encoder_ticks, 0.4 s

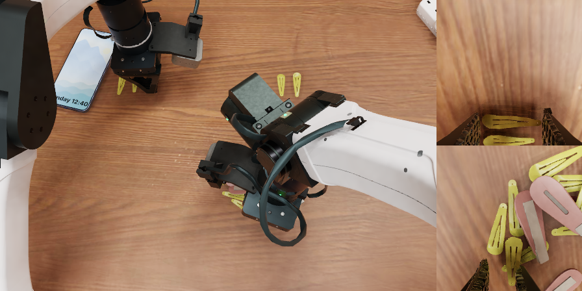R joints 40 100 55 -39 -6 -33, 233 -36 26, 5 17 -98, 96 -27 0, 21. L joints -9 135 108 -62 3 77, 446 158 22, 1 -6 -100, -100 -3 0, 44. Camera -6 -24 699, 44 8 -90, 7 -100 -6
2501,3184,2675,1600,1982,1674,21,1941,3584,3280,1346,2081,2930,44

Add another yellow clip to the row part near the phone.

2499,3206,2699,1598,1985,1684,21,1940,3583,3263,1356,2083,2928,36
